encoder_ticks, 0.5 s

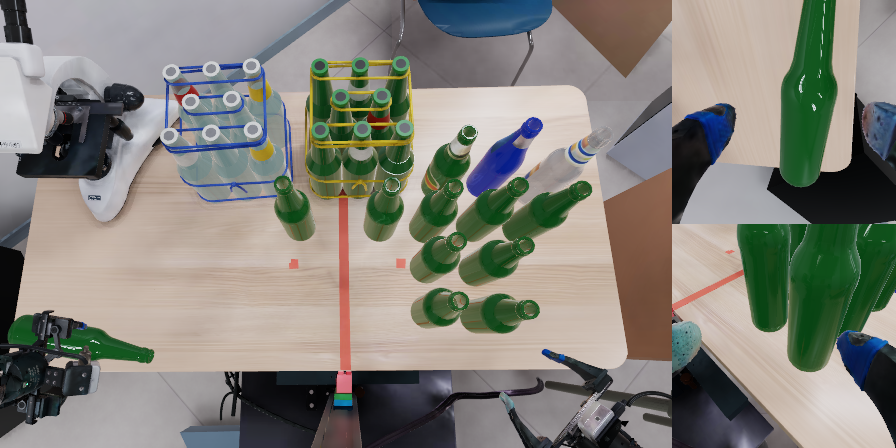R joints -33 67 -51 55 32 10 87, 86 -285 152, 70 66 -26, 69 -73 0, 92. L joints 9 -98 56 73 8 -7 -29, 131 445 131, 22 -8 -97, -96 15 -23, 80. Camera 155 -4 873, 25 2 -97, -1 -100 -2
1673,2810,1473,2673,2415,2163,3041,92,2155,934,2682,2880,2140,1972,1716,80

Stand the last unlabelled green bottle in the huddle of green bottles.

1673,2810,1473,2673,2415,2163,3041,93,2154,979,2654,2838,2210,1931,1821,81
